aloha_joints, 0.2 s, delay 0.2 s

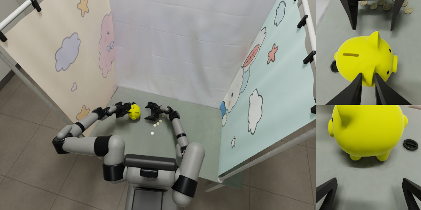R joints -8 2 -18 -78 -22 -1 -74, 489 92 37, -4 88 -48, 100 6 4, 88. L joints -32 74 -49 -106 21 -2 -36, 453 210 111, 32 -60 -73, -95 -21 -25, 17. Camera -147 -32 1242, 51 3 -86, 8 -100 1
[-0.551, 1.298, -0.854, -1.854, 0.366, -0.027, -0.635, 0.18, -0.148, 0.027, -0.322, -1.360, -0.386, -0.011, -1.288, 0.98]

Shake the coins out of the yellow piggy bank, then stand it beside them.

[-0.540, 1.280, -0.854, -1.841, 0.352, -0.034, -0.627, 0.01, -0.160, 0.087, -0.319, -1.447, -0.374, 0.067, -1.326, 1.00]
